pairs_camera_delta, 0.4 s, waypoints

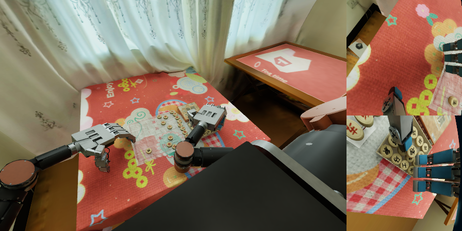R 172 55 757, 15 70 70, -92 36 -17, 15, tips -98 -68 134, -92 -101 129, -61 -107 117, -35 -122 113. L -277 189 629, -18 79 59, 10 -58 81, 145, tips -104 36 147, -159 207 125, -127 221 126, -95 234 127. Base. Head -32 46. Camera 613, 0 -70 -71

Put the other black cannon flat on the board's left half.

R: position x=+0 y=-11 z=-13 rotation rx=-0.2 ry=+0.0 rz=+0.1 grip=-1 thumb thumb_x=+0 thumb_y=+1 thumb_z=+1 middle middle_x=+0 middle_y=+0 middle_z=+0 ring ring_x=+0 ring_y=+0 ring_z=+0 | L: position x=+0 y=+0 z=+0 rotation rx=-0.1 ry=+0.0 rz=+0.0 grip=-1 thumb thumb_x=-1 thumb_y=+0 thumb_z=+0 index index_x=+0 index_y=+0 index_z=+0 middle middle_x=+0 middle_y=+0 middle_z=+0 ring ring_x=+0 ring_y=+0 ring_z=+0 | base forward=+0 left=+0 turn_left=+0.0 | head pan=+0.1 tilt=-0.1
